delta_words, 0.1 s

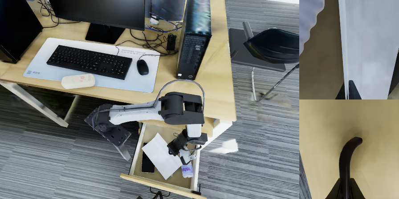R 44 903 -14, 20 54 82, 12 -84 53, 9. L 116 920 186, -33 91 -26, -71 -42 -57, 2. Camera 683, 0 87 49, 100 0 0

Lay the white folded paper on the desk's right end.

R right 1 up 2 away 1 tipaway 1 tipright 1 close 9 L right 2 up 2 away 4 tipaway 1 cw 1 close 2
